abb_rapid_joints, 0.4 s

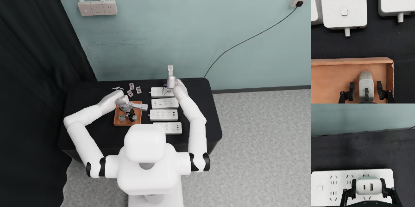R joints 70 11 -61 -41 92 49 -41, 685 -175 85, 52 -2 -85, -6 -100 -1, 48. L joints -86 36 107 -82 -28 35 -55, 443 116 44, -1 -21 -98, -100 7 -1, 47. Camera -197 -34 1317, 51 -2 -86, -5 -100 -1
T_ROB_R: MoveAbsJ [69.7,11.5,-61.3,-40.6,92.4,48.8,-40.7], vmax, fine, tool0;
T_ROB_R: g_MoveTo 47.5;
T_ROB_L: MoveAbsJ [-85.7,35.6,107.3,-82.3,-28.5,35.0,-54.6], vmax, fine, tool0;
T_ROB_L: g_MoveTo 47.1;

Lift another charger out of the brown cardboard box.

T_ROB_R: MoveAbsJ [70.3,11.6,-64.3,-40.2,94.8,47.7,-40.4], vmax, fine, tool0;
T_ROB_R: g_MoveTo 2.7;
T_ROB_L: MoveAbsJ [-85.5,35.6,107.3,-82.5,-28.4,35.1,-54.4], vmax, fine, tool0;
T_ROB_L: g_MoveTo 48.1;
